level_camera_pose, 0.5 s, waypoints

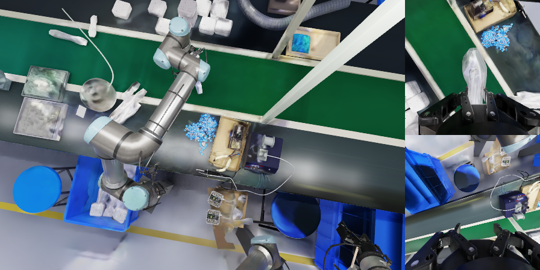R 575 910 -214, 24 87 42, -87 -1 49, 88. L -93 1078 556, 0 100 0, -68 0 -73, 40. Camera 1338, 0 99 17, 100 0 0
R644728197524587542413499549088 L477769389500600500432500427040

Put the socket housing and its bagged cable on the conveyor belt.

L476776398500600500433500426000
